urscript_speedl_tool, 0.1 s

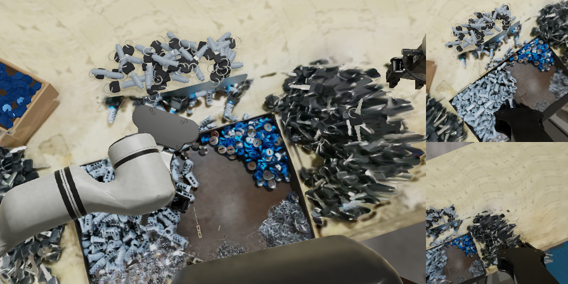R 314 830 294, 0 100 0, 100 0 -6, 35. L -83 943 113, 0 100 0, 94 0 -34, 12. Camera 1016, 0 97 23, 100 0 0

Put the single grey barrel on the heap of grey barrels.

speedl(in_tool([0.000, 0.000, 0.000, 0.00, 0.00, 0.00]), a=5) # right
rq_move(108) # right
speedl(in_tool([-0.011, -0.042, -0.002, -0.02, 0.01, -0.71]), a=5) # left
rq_move(255) # left
